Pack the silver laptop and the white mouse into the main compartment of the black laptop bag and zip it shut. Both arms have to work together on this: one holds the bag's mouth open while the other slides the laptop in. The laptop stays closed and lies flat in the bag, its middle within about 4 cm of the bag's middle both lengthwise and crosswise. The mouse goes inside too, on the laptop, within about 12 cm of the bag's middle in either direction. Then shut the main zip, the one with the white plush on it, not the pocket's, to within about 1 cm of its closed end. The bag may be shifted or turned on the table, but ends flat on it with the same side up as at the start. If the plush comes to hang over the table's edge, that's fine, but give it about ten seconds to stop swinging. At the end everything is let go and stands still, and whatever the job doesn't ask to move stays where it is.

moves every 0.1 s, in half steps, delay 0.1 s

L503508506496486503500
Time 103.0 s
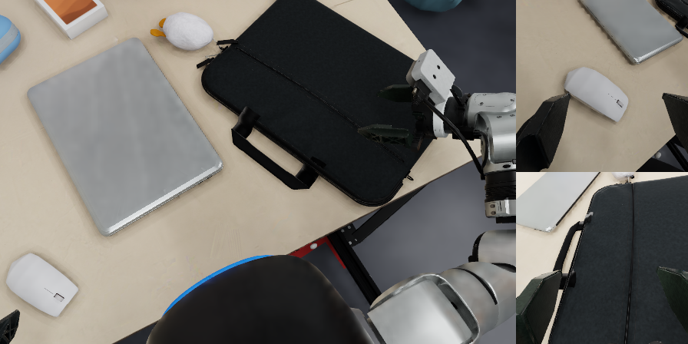C567 R545646337419549532547520586080e579626278 L418648265523550584595468493080e444628201

L506514510492470507500
L512512516489462508500
L512508516490462510500
L510510515488462509500
L510510515488462509500
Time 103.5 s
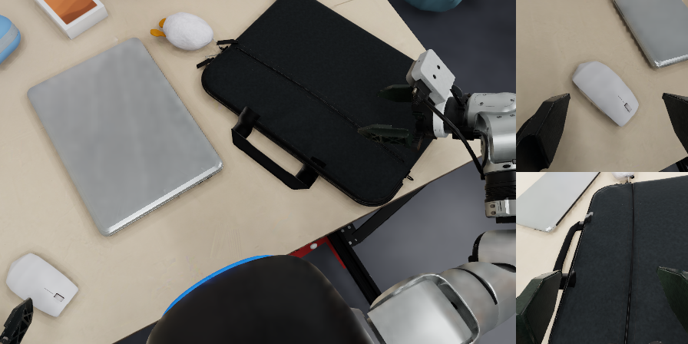C567 R545646337419549532547520586080e579626278 L419652268497557582594474522080e449635203

L511512513485462510500
L515516510485462510500
L514518508484462509500
Re505490498 L514520508484460509500
Re505488498 L518518510484464509500
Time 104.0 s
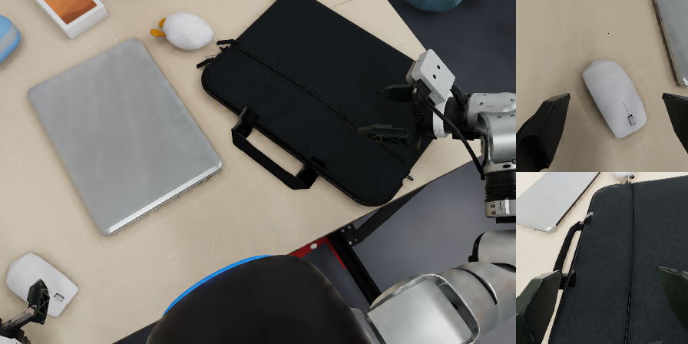C567 R546646337420550533547519586080e579626277 L420656270466564569582485555080e455645214

L523516517489466508500
R497496501 L521510516493482505500
L517510514493484505500
L513506514492482507500e513506509
L519508520493482505500e513506505
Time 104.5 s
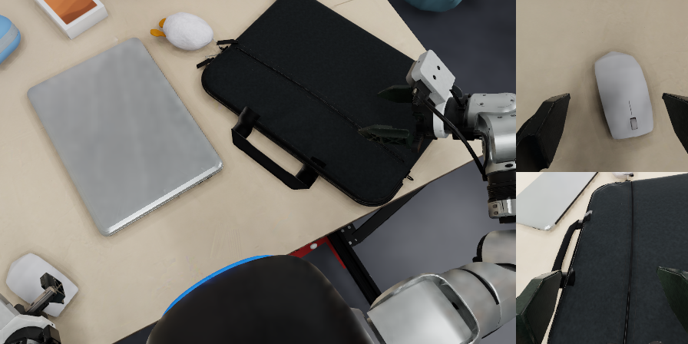C567 R545646337419549533547520586080e579625277 L422659271449567553568493573080e461649221

L517508519494482506500
L519512520495480504500
L514510517492478507500
L510500515496486507500e507502513
L509496512e496498500
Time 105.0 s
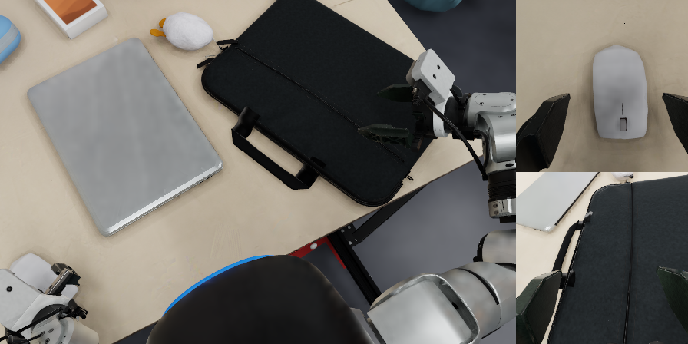C567 R545646337419549533547520586080e579625277 L423662273438568540554500584080e465651224

L509498509
L511500513
L510500510
L509500509
L506498506
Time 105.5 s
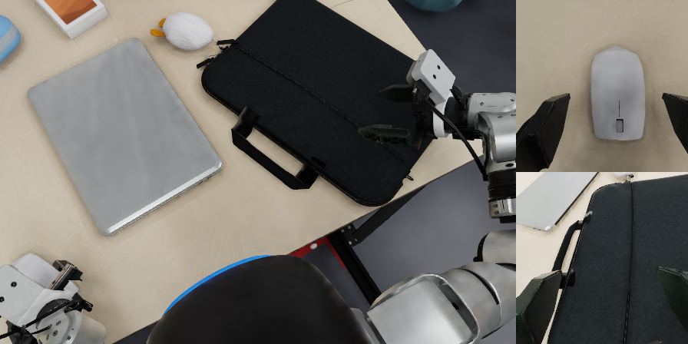C567 R545646337419549533547520586080e579625277 L424662273437567540554500584080e464651224

L504498505
L503498504
hold
hold
hold
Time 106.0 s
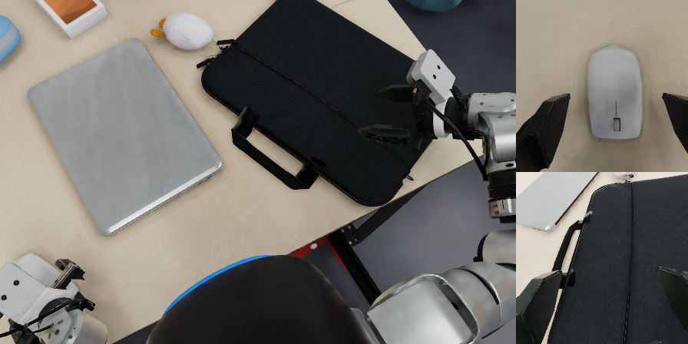C567 R545646337419549533547520586080e579625277 L424662274438567540554500584080e464651223

L495512504
L491526509
L484540507
L483544506
L484544507
L484542507
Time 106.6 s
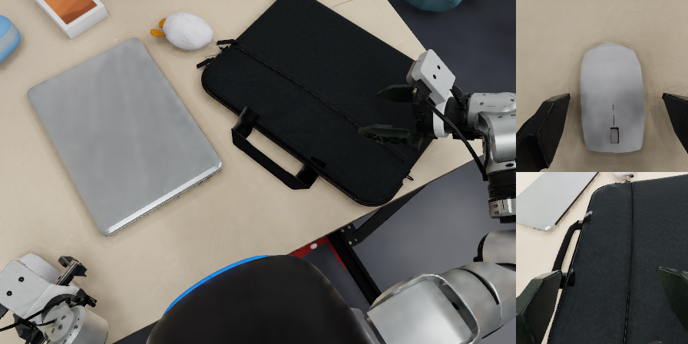C567 R545646337419549533547520586080e579625277 L422669276438567541555499583080e464651221

L487528502
L492514498
L496506495
L496504495
L496504495498498499464
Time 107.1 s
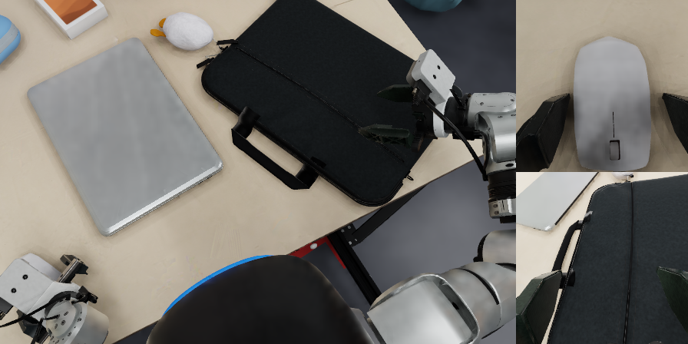C567 R545646337419549533547520586080e579625277 L421672277438567541555499584080e464650220

L496504495498498499464
L496502495498498499478
L497502496498498499485
L499500497498498499485
L500500500500500500485
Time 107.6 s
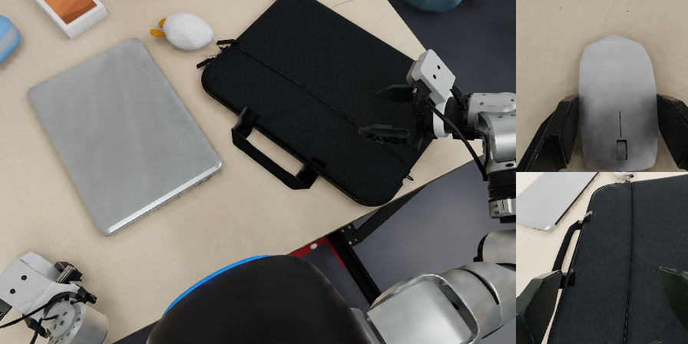C567 R545646337419549533547520586080e579625277 L421672277438567540554500584059e464650221

L500484500
L502468501
L502458501
L503468504
L503476504
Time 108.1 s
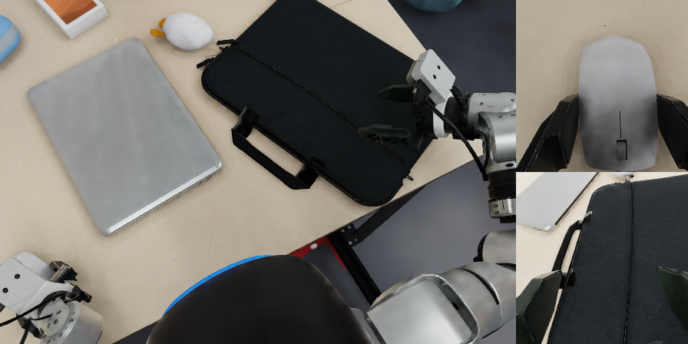C567 R545646337419549533547520586080e579625277 L420667276438568539554501584059e463650223

L503476504
L503474506
L504476505
L504476505
L502476505
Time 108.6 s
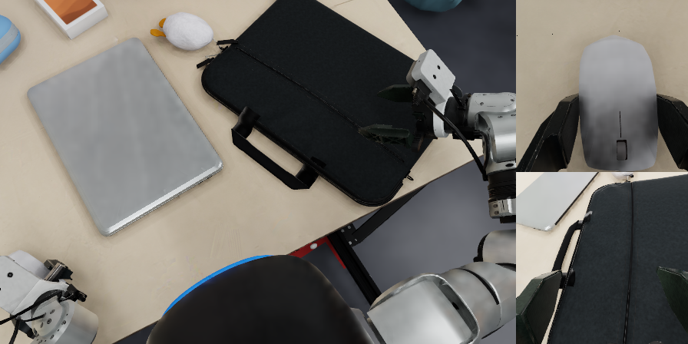C567 R545646337419549533547520586080e579625277 L420664276438568539554501584059e462650225

L502478505
L504486505
L504490505
L503492506
L503492506
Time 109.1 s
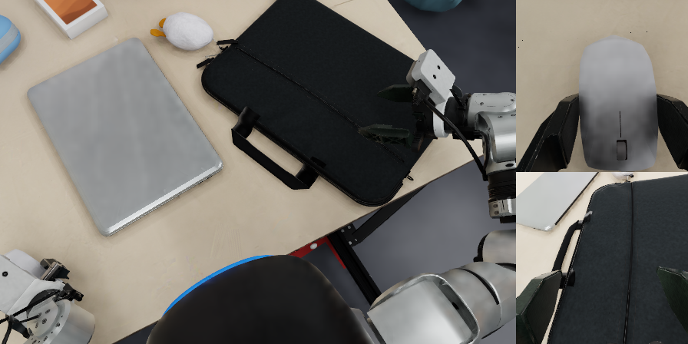C567 R545646337419549533547520586080e579625277 L420662276438568539554501584059e462650227

L503494506
L503494506
L503494506
L502496505
L503498504
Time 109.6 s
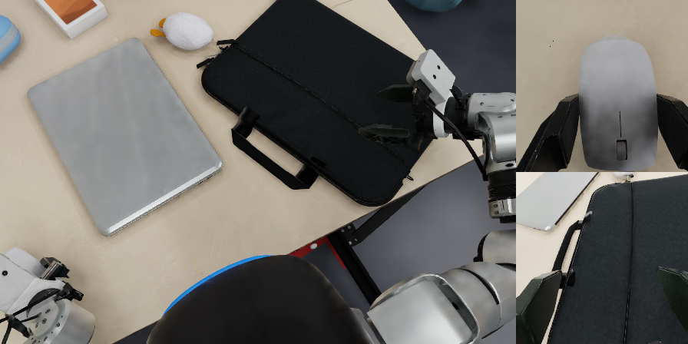C567 R545646337419549533547520586080e579625277 L421661277438567540554500584059e461650227

hold
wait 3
L502500505500516500490
L504500509500534500490
L506502517498544499490
L510506524498546499490e450470459
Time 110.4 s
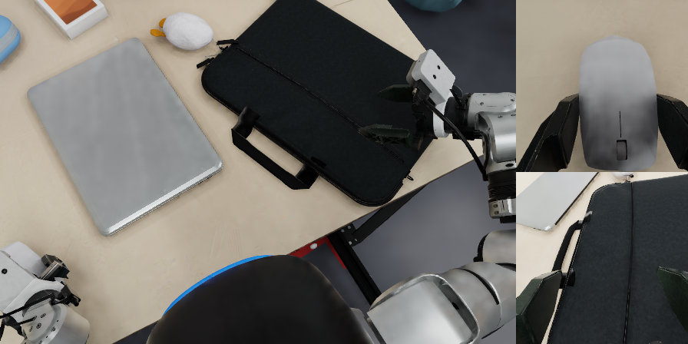C567 R545646337419549533547520586080e579625277 L421660279444566550567500574059e458648224

L514508533497542496490e451468468
L515508536499538497490
L519506549500534496490
L513502555500528500490
L514502565499522502490
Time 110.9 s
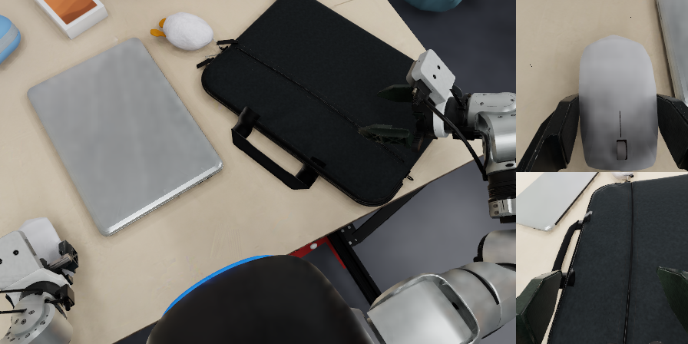C567 R545646337419549533547520586080e579625277 L426660289464567565587499549059e449642222

L513506567497516501490
L513506571497514501490
L506506547497508501490
L505506549497506501490
L508504559499506502490
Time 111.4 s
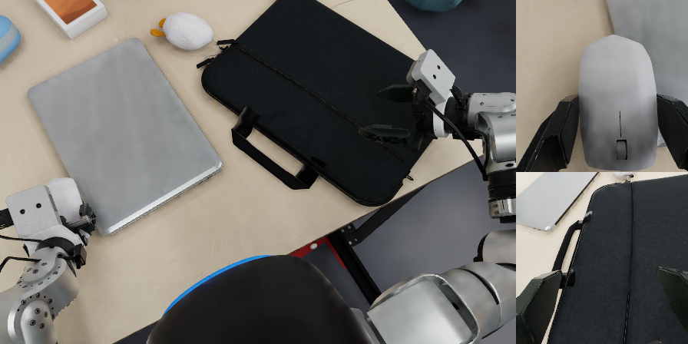C567 R545646337419549533547520586080e579625277 L431661303473568568593499537059e446639233

L513500576499508502490
L505504553499506502490
L505504553497504501490
L508502564499506502490
L512498577502506501490
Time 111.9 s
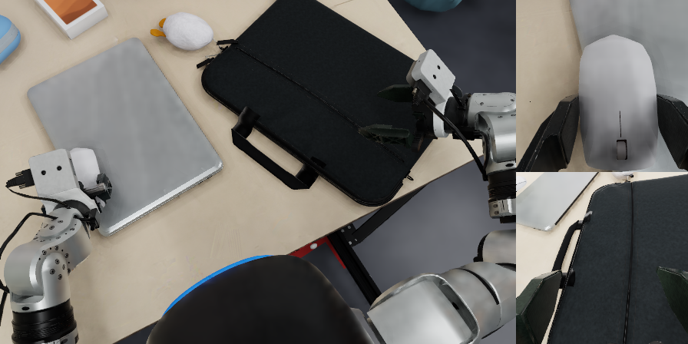C567 R545646337419549533547520586080e579625277 L436661318479568571596499529059e447635245

L504502555499504502490
Re505490498 L504502555499504502490
Re505490498 L507498566501504503490
L509496571501504503490
L500502557501502503490
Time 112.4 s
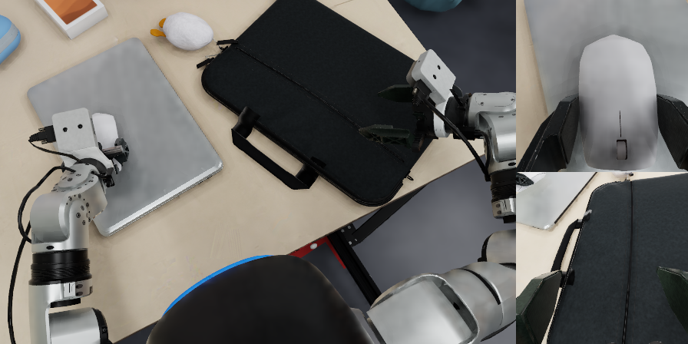C567 R545646337420550532547520586080e580624277 L441661333484568572597498523059e451628257

L497508546499502502490
R479500500500502500500 L495514529
R461500501497506501500 L491518513
R436500496496506500500 L487518502
R422500496494508499500 L493512505
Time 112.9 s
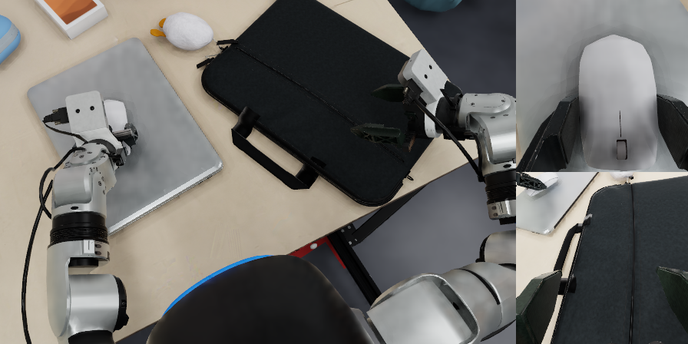C567 R540646338421550535550520584080e579625278 L442665339485569571597498522059e456623264

R416502495492508498500 L494512506
R437504495492506498500 L494508503
R438508493492508498500 L495504502
R432510495492510498500 L496506498
R418508491489508499500 L496508498
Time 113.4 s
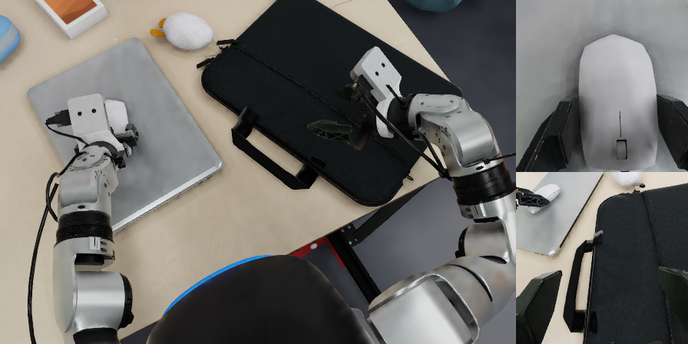C567 R524645338423550539556523580080e574630282 L441667340485567573597498522059e457623265

R440510492491506495500 L497508496
R440512489491506495500 L496508495496500503521
R433512493493508496500 L497506494496500503521
R418508491492506498500 L497504496496500503515
R440510492494504494500 L497504496
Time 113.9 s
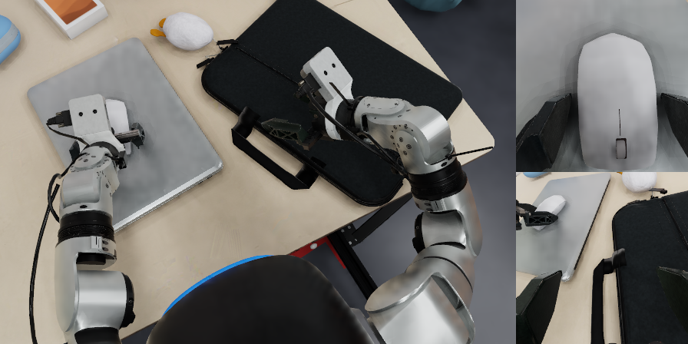C567 R507645338425552542561527575080e562636288 L442667340485567573598498522079e458623265

R440512492494506494500 L496504495
R432512495494508494500 L497502496
R417510493493506496500e432508520 L497502496
R446510495495504493500e465496513
R440512492495504497500 L496498498
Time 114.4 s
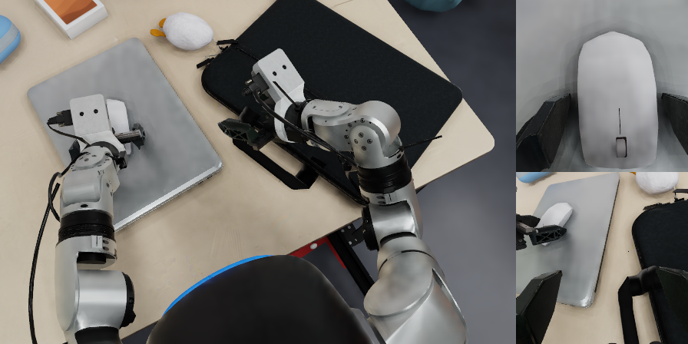C567 R494647338430557544566529569080e547640292 L442668340484567572598499522079e458623265

R424508492496506500500 L497494496
R423506494496506500500 L499492497
R432512499497506496500 L503470495
R434518500498508495500e460492506 L508448490
R444524499500506496500e472496501 L513440484506502497500
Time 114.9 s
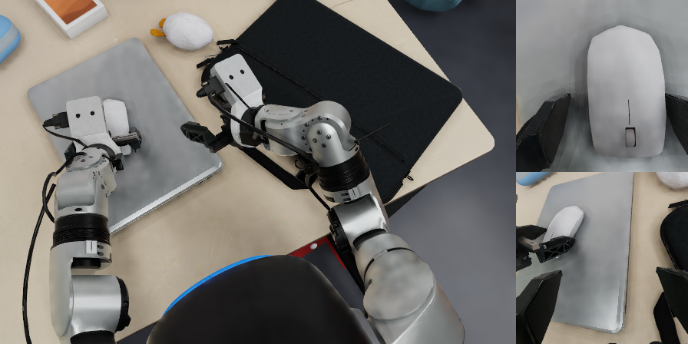C567 R480650337433559545571532563080e537640292 L439666336482570569597502523079e455625262

R455528495 L520440484509504496500
R467542493 L516456470510502490500
R481558497 L512466461512502486500
R489542496 L504476447517500477500
R489512499 L500476445521500475500
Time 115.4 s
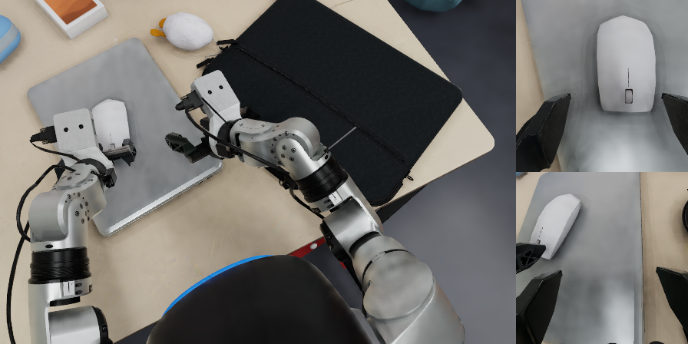C567 R475660337434560545572533561080e536642291 L440662326486570570597495524079e449631252

R490496497 L500472454522500476500
R490496497 L500470468522500478500
R490494497 L498476474520500481500
R491496495 L498480478516500484500
R493494496 L499480486515500485500
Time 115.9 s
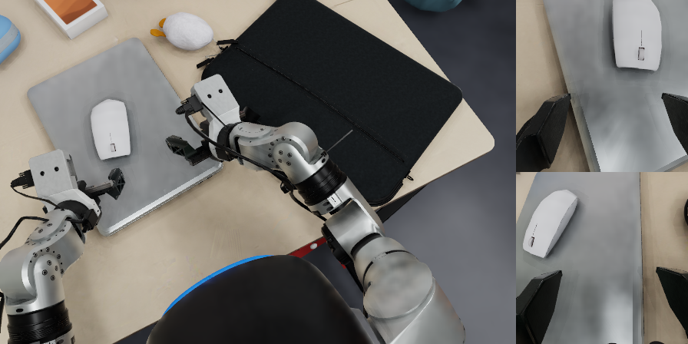C567 R474661337434560545572532562080e536642290 L439662315495566575595480524079e446637240

R494494499 L498478492514500487500
R496494500 L498482492513498489500
R496496500 L495482493512498491500
L495482493512498491500
L495482493511498492500
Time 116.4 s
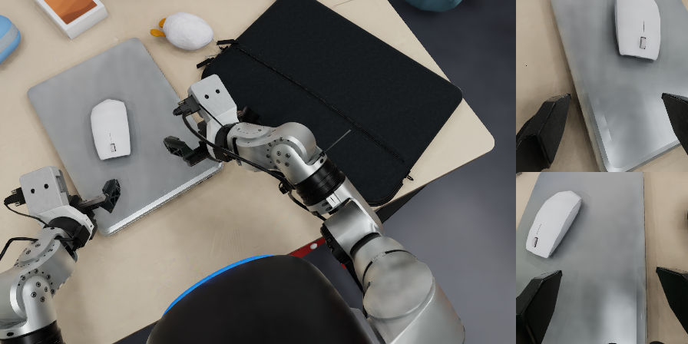C567 R473660336433559546571531563080e536642290 L438662311499563577593473524079e446638235

L498484495511498492500
L497482501510500494500
L497482505509500496500
L499482506508498498500
L498484508508498498500
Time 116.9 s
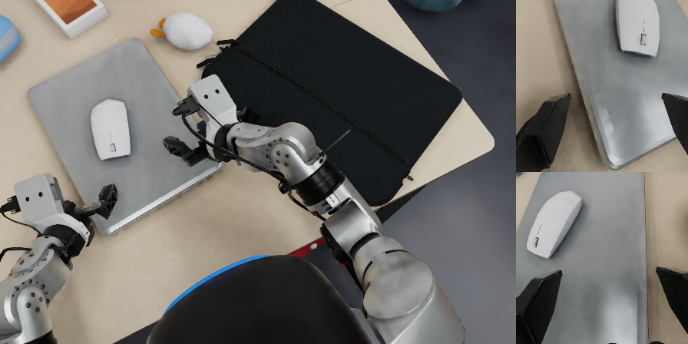C567 R473660336433559546571531563080e536642290 L438662310500562578593470523079e445639233

L498484508508498498500
L499486506508498498500
L498488504
L501492503
L501496503
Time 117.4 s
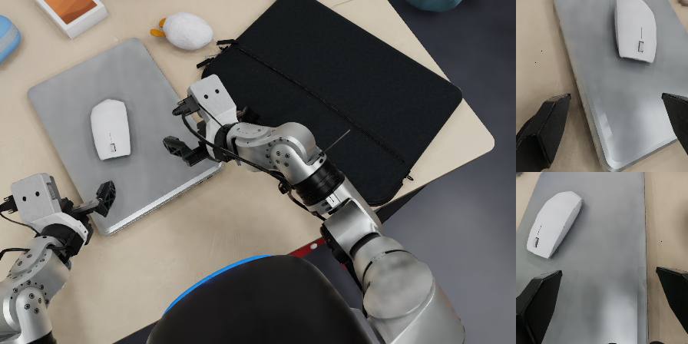C567 R473660336433559546571531563080e536642290 L438660311500559580592469523079e446639233

hold
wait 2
R501518503 L501516503
R502534505 L502534505
R503540506 L502544505
R504538505 L503542504
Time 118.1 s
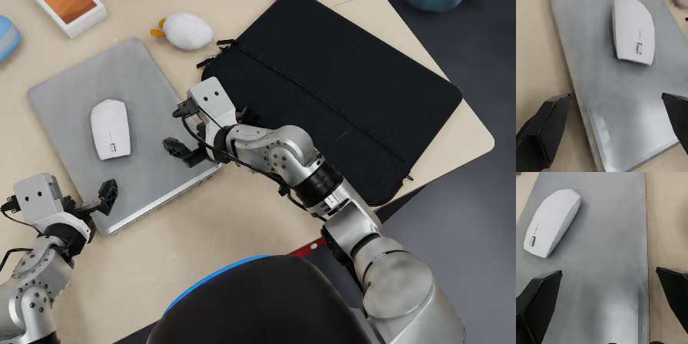C567 R473664337433558546571532563080e536642290 L438663312501558581592467523079e446640233

R498528499 L506530506
R494522494 L509524505
R490514490 L512516507
R488510489 L514510508
R483506486 L521506512
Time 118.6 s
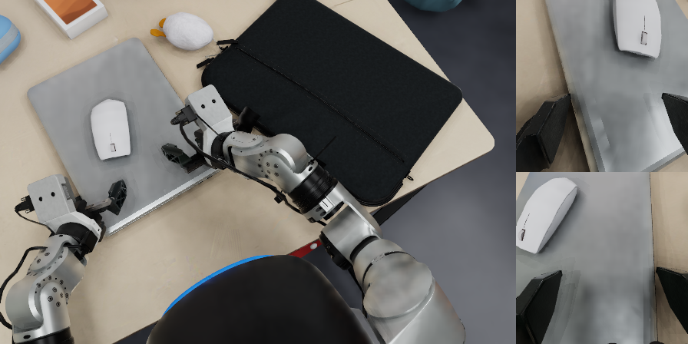C567 R471667337433558547571531563080e535643289 L440667313500558581592468523079e448641234

R475502479 L533502518
R473500474 L543500521
R469496469495494502500 L549496523498508499500
R477494460495490504500 L555494508502508496500
R485496448494486506500 L561494493504510493500
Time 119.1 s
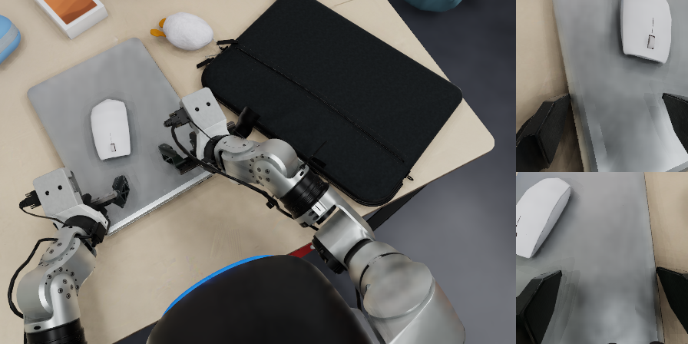C567 R471667337439560552576526559080e534644287 L440667315490561579591474531081e451642235

R492494436493482508500 L568492476505510491500
R494494428492480507500 L574494465503510490500
R495494422491478509500 L573492463503510490500
R496494420492478510500 L571492462505510491500
R495494417492478510500 L571492462505508491500
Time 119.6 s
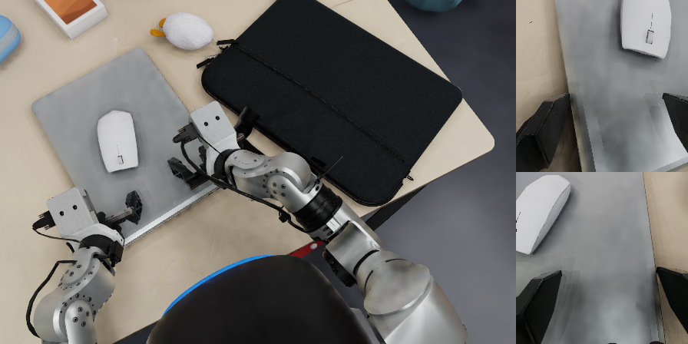C567 R476667329438560550575525562080e538647283 L446667306487561578590474535081e455646228

R495494417491476509500 L572492460505508491500
R496494416491476509500 L572492460505508491500
R496494416490476510500 L572492460505508491500
R496494416490476510500 L572492460505508491500
R499494415490476510500 L572492460505510491500
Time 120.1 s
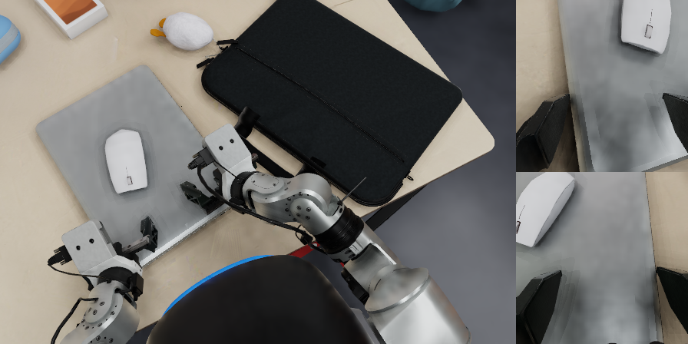C567 R481667319436560547571525566080e545650277 L453667295482560578588474541081e462649218

R498494417491476509500 L571492462505510491500
R495494417491476509500 L569492465505510491500
R492494441490480510500 L550492480507512492500
R489494457490484510500 L533492491507516492500
R496496482490488510500 L508494493507518492500
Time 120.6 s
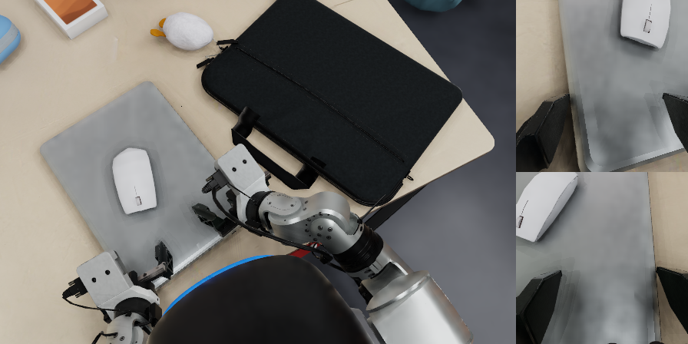C567 R485667312434561544568525569080e550651273 L457667287481561577587474541081e466648209

R505496498490492510500 L487496486505518491500
R509494505491494509500 L481494485505512491500
R511494509494500506500 L473500483498504495500
R513472509 L485476485
R512450502 L493454487
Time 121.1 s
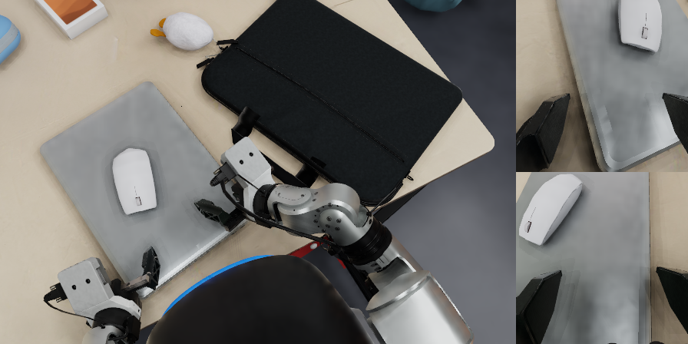C567 R486664314430559541565530570080e552649275 L453664285490558581589469533080e460645206

R524464506501496494460 L474464497500504509500
R539494512505494487460 L450492504499506518500
R550514521510494482475 L424516509500504525500
R531510510506496489494 L443518505499500518500
R534512517507498488500 L440516506499500518500
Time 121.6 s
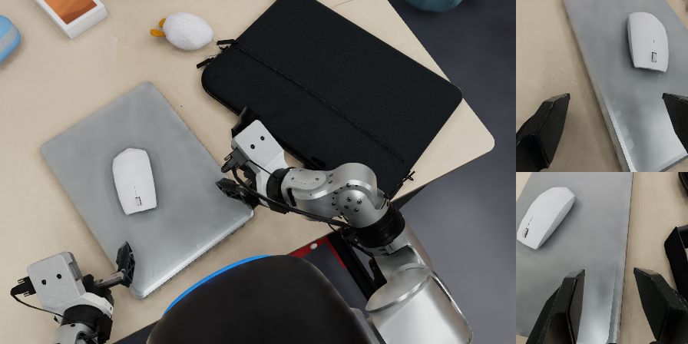C567 R492659318432561541564521574041e554647279 L443659286486555583593479530080e454642208

R540512522509498489500e542478507 L435516510499504522500
R549516527510498485500e549472506 L423518510499504527500
R534514517506500489500 L446516507499502518500
R526512514505500491500 L454516504498500515500
R527512513505500491500 L459514505498502515500
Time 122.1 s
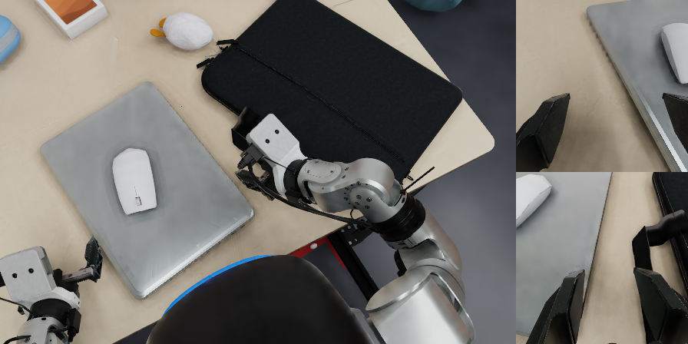C567 R499660322436562544563511577041e561643281 L432660289481551584596490527080e450640208

R531512515506500489500 L457514504498502515500
R525512512504500493500 L463512500498502512500
R524510511502502492500 L469512499499500511500
R522510510501502494500 L475510500497500510500
R520510509501502494500 L478510499497500510500
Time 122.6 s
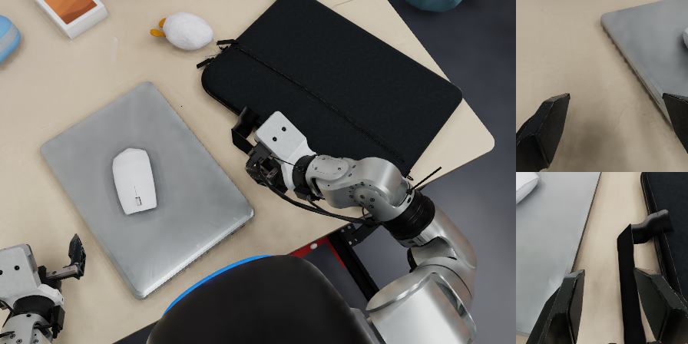C567 R502661324438563546563504578041e564640281 L425661290478548585597498526080e448639209

R520510509501502494500 L479508500498500508500
R518510508501502494500 L479510497498500508500
R520510509501502494500 L478508499498500508500
R517510507 L484508496496500507500
R514508503 L491506495495500504500
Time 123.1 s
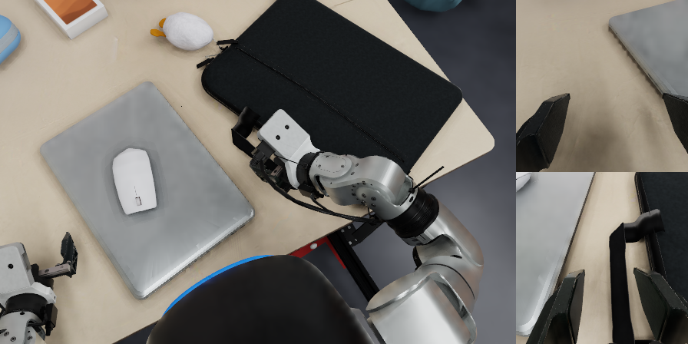C567 R504662326439564547562501578041e565639282 L421661291477546586597501526080e448638210

R512508502 L494506494
R512508502 L496506495
R512508502 L496508495
R512508502 L496508495
R508504502 L496506495
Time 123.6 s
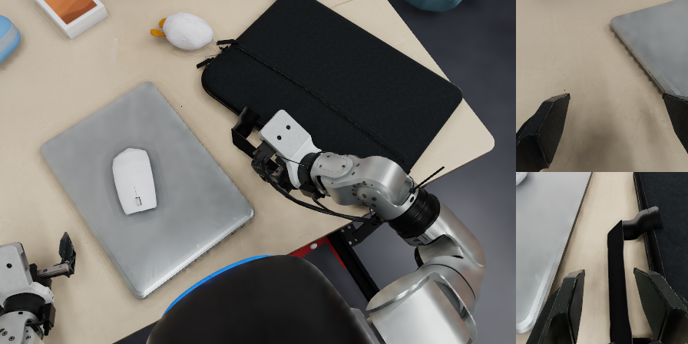C567 R505662326440565547563501578041e566639281 L421662291476547585597502526080e447638210

R505500503 L497504496
R504500502
hold
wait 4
R502516501
R502532505
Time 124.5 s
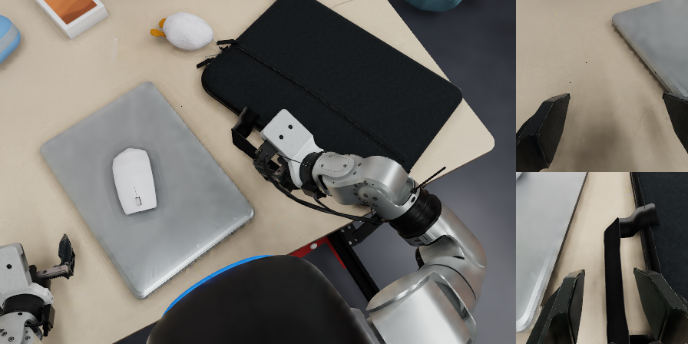C567 R506663326441565547563501577041e566639281 L421662291476548585597503526080e447638210

R500542509498500499500
R497542510
R498544508499500497500
R499542506
R498528504
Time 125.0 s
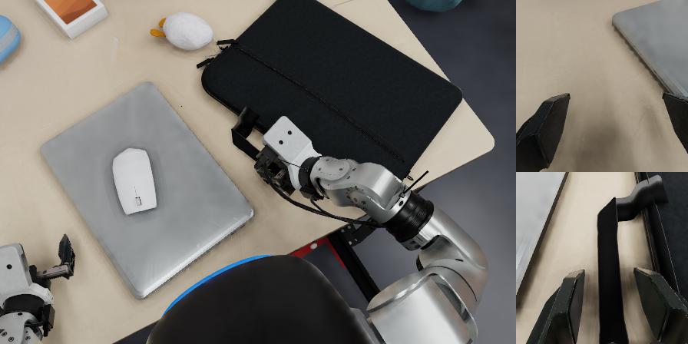C567 R506672328442566547564501577041e566640280 L421662291476548585597503526080e447638210

R498516499
R502516492
R503516490496498495500
R503516490496498495460
R503516490495498497460
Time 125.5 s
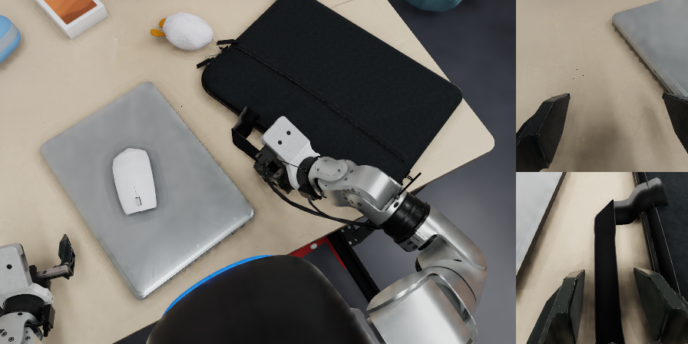C567 R506672330441564549564500577026e566640280 L421662291476548585597503526080e447638210

R501516489493498496475
R501514489493498496482
R501514489493498496482
R503514490495500497482
R501496489486500504490
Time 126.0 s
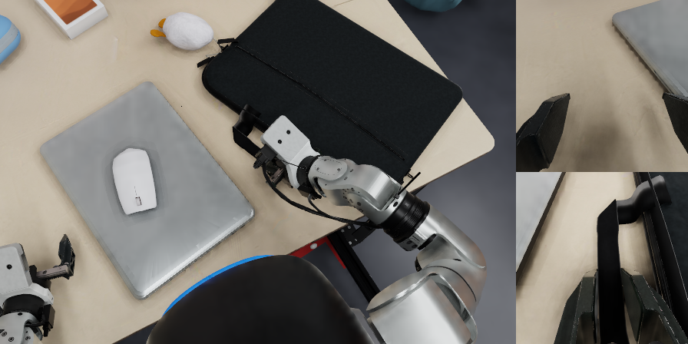C567 R506672330441564549564500577019e566640280 L421662291476548585597503526080e447638210

R499480490480500512490
R496470491477500517490
R495472497486500513490
R494472503491500511490
R495472504493500512490
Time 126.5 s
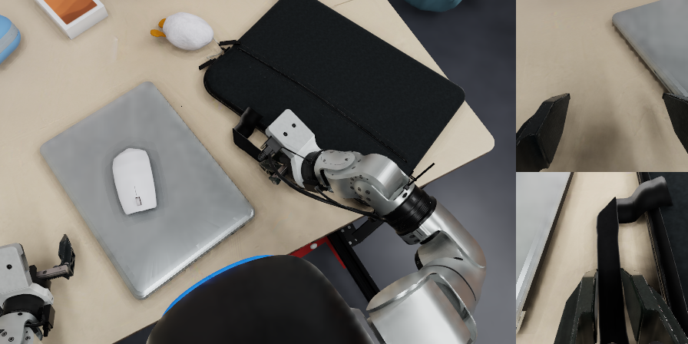C567 R506669328437566540563514576019e566639281 L421662291476548585597503526080e447638210

R495472504493500512490
R493470505493500512490
R492470507494500511490
R493470505494500511490
R494472503496500511490
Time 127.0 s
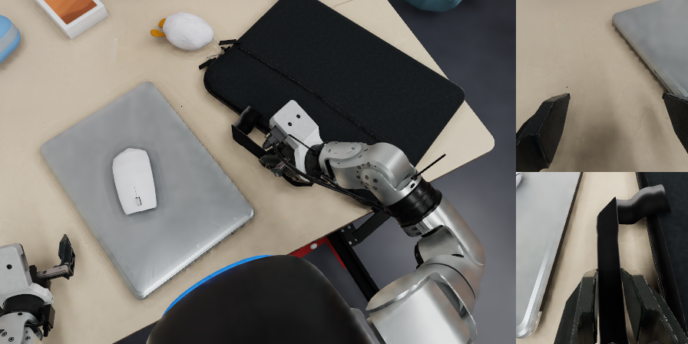C567 R506666328433565536563523575019e566639282 L421662291476548585597503526080e447638210

R494478503497500510490
R493482505501500507490
R494484506502500505490
R494486506
R494486506
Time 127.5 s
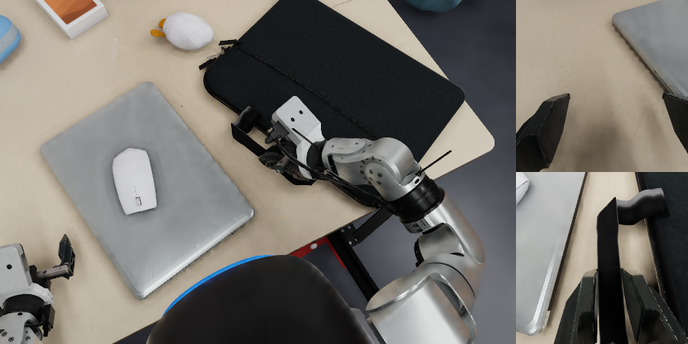C567 R506664328432565534562526574019e566638283 L421662291476548585597503526080e447638210

R493486505
R493488505
R495490504
R496492503
R497494501
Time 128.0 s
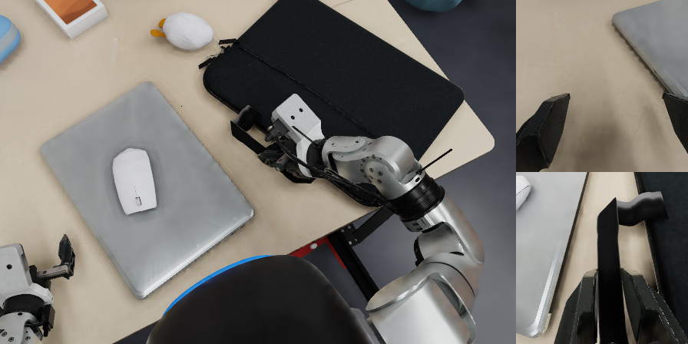C567 R505663328431564535562526574019e566638283 L421662291476548585597503526080e447638210

R497496501
hold
hold
hold
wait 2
R472502501500504500490 L494500515500504500500
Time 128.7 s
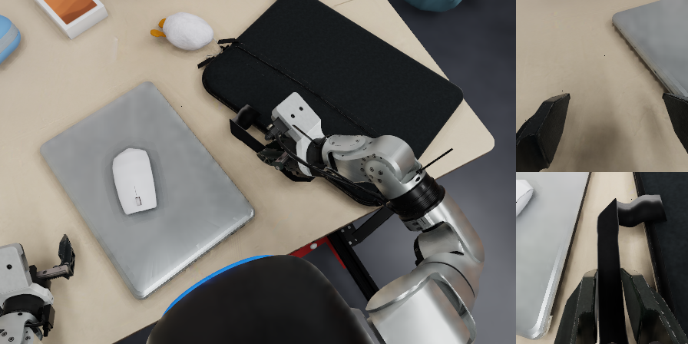C567 R505663329431563535562526574019e563639284 L421662291476548585597503526080e447638211

R447500505500510500490 L491500529500508500500
R429504504498512499490 L492500523
R434512504497514496490 L496504507
R434514504497514494490
R434514504497514494490
